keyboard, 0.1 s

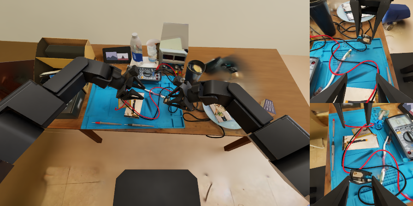R 69 490 299, -77 62 18, 24 0 97, 37. L -48 467 317, 80 60 -6, -7 -1 -100, 47. Base. Camera 600, 1 87 50, 100 -1 0

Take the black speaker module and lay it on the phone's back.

R> d20 f2 s6 e6 j1 x6 L> a21 r8 w9 q3
